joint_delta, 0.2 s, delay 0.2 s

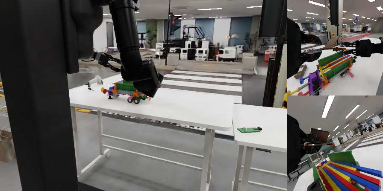R joints 3 -13 7 -88 -128 41 -10, 476 -43 197, 69 72 -3, -34 28 -90, 4. L joints -34 54 -64 -115 -37 13 -17, 498 47 220, 65 -62 -44, -33 29 -90, 29. Camera -728 -628 412, 89 37 -27, 39 -92 0

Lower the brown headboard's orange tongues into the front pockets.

R500500500500500500500496 L488461495554504481507502
